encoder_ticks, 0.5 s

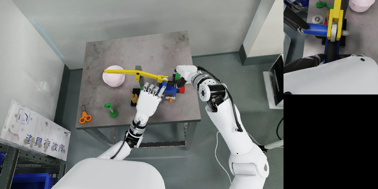R joints -66 -27 31 -93 32 28 67, 556 -108 161, -6 69 -72, 99 10 2, 20, tips -39 129 188, -45 168 207, -50 121 152, -70 125 143, -91 130 136. L joints -38 5 -51 -85 -79 30 32, 515 -74 189, 79 -61 -12, 3 -16 99, 16, tips 22 102 201, 22 154 212, 33 118 159, 55 122 155, 77 127 151. Camera 123 -129 908, 44 18 -88, 9 -98 -15
1303,1737,2397,995,2407,2365,2809,20,-39,129,188,-45,168,207,-50,121,152,-70,125,143,-91,130,136,1613,2101,1467,1083,1144,2386,2407,16,22,102,201,22,154,212,33,118,159,55,122,155,77,127,151

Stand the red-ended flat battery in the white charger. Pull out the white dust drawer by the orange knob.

1302,1739,2397,994,2406,2369,2814,35,-39,125,189,-45,171,208,-50,121,152,-70,125,143,-91,130,136,1614,2101,1466,1082,1143,2391,2400,33,22,98,202,22,160,213,33,118,159,55,122,155,77,127,151
